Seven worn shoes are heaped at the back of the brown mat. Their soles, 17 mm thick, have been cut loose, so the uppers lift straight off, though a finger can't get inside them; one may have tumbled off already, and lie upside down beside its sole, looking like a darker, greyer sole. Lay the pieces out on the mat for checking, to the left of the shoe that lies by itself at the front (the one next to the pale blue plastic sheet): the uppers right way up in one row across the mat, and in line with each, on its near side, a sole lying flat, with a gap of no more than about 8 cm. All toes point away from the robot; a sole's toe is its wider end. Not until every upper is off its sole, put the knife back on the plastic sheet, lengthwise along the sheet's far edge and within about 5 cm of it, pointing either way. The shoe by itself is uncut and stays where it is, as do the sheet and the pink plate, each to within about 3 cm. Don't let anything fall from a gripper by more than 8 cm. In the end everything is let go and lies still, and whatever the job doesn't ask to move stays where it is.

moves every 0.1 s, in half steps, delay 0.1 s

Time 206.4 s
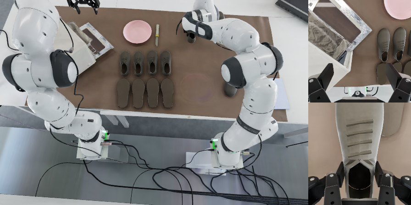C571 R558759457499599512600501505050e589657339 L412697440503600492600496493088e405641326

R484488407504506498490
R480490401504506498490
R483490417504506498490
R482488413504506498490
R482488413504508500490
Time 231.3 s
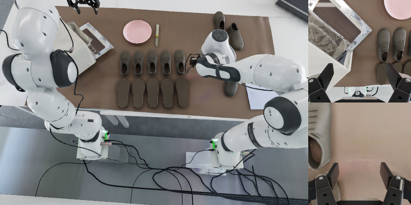C571 R567758402497599514600503499070e607637296 L412697440503600492600496493088e405641326

R559520600497500492500
R550522585497500492500
R548522587498502494500
R548524589496502494500
R552522597496502494500
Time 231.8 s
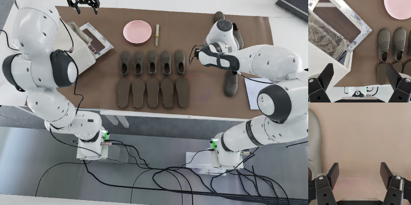C571 R575757415498599515600502499070e605639304 L412697440503600492600496493088e405641326

R546524585496502496500
R548526587496502496500
R548526591496502496500
R552526597496502496500
R548526585496502496500
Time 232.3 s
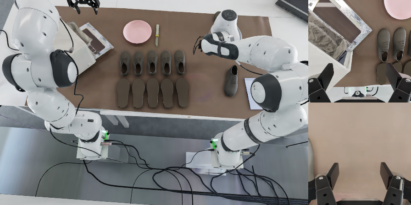C571 R582755429499599515600502499070e603641313 L412697440503600492600496493088e405641326

R550528587496504496500
R550528591496504496500
R554528599496502496500
R550530587496502496500
R552530589496502496500
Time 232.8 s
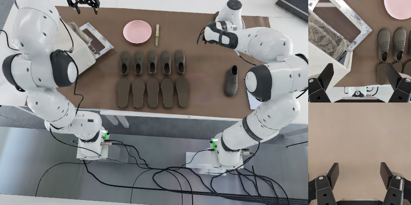C571 R590754443498599515600502498070e602645323 L412697440503600492600496493088e405641326

R552532593496502494500
R556530599496502494500
R550532587498504496500
R552534589
R556534593496502496500
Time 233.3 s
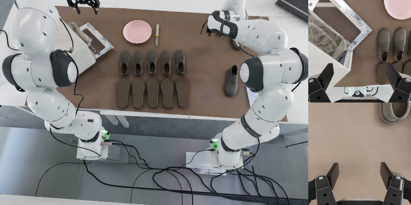C571 R596753456499599516600502497070e601650333 L412697440503600492600496493088e405641326

R560532598496502496500
R554534587496502494500
R554538591496502494500
R554540595496502496500
R556540599
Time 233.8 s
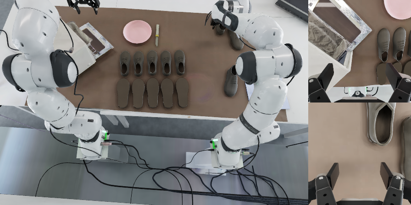C571 R604752469499599515600502496070e602658343 L412697440503600492600496493088e405641326

R552540589
R549546583498502494500
R543548573498502494500
R536550566
R534548558
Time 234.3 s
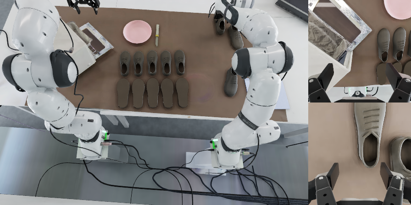C571 R610752481499599515600501496070e604667352 L412697440503600492600496493088e405641326

R531548550
R529546544
R527546538
R524546535
R524546533
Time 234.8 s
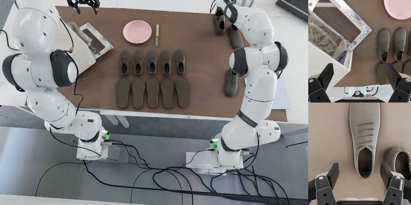C571 R613752487500599515600501496070e605674357 L412697440503600492600496493088e405641326

R524548533
R522548529
R519546523
R517546517
R515544513
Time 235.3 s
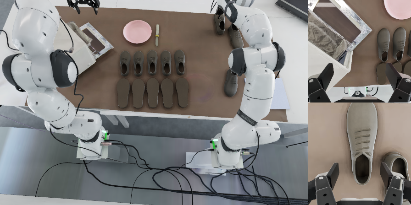C571 R614753489500599515600501496070e606678360 L412697440503600492600496493088e405641326

R513544509
R513544509
R513542509
R510532507
R506516506
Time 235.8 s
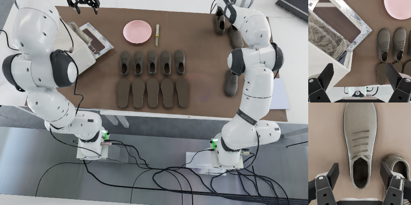C571 R616758490500599513600500495070e606681361 L412697440503600492600496493088e405641326

R502502504
R500492502
R500490498
R500494496
R502498494
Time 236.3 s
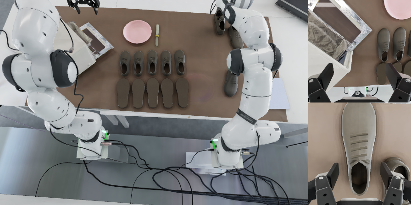C571 R616758492501599514600500496070e607683362 L412697440503600492600496493088e405641326

R501500492
R501500492
R501500492
R501500492
R501500492
R502520494
R502534494
R500544496
R500546500
R500542504
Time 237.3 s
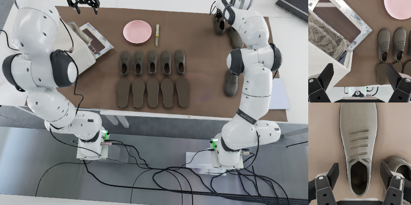C571 R616763490500599512600500495070e607683362 L412697440503600492600496493088e405641326

R501536508
R501532510
R501530512
R503530512
R503530512
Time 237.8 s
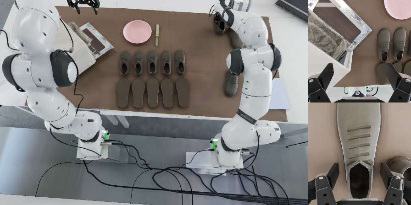C571 R616767489500599512600500495070e607683362 L412697440503600492600496493088e405641326

R503526512
R501520512
R501514512
R501510512
R503510514
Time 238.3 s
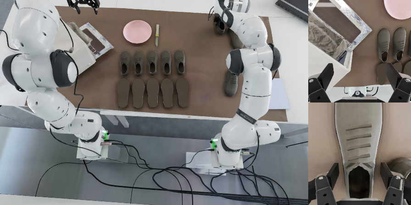C571 R616769489500599512600500495070e606684363 L412697440503600492600496493088e405641326

R503510510
R501508508
R500504504
hold
hold
